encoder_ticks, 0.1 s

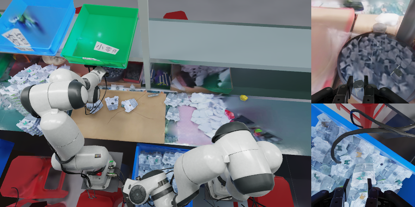R joints 58 16 44 -138 -21 147 -3, -120 91 67, 1 0 -100, 85 53 0, 35. L joints 7 21 4 -143 12 210 -7, 627 476 131, 72 6 -70, 9 -100 0, 24. Camera -49 31 1155, 40 3 -91, 8 -100 0
2705,2232,2552,476,1808,3723,2014,35,2133,2290,2098,424,2180,4435,1971,24

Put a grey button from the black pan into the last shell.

2705,2232,2552,476,1808,3723,2014,35,2133,2292,2100,419,2179,4452,1973,0
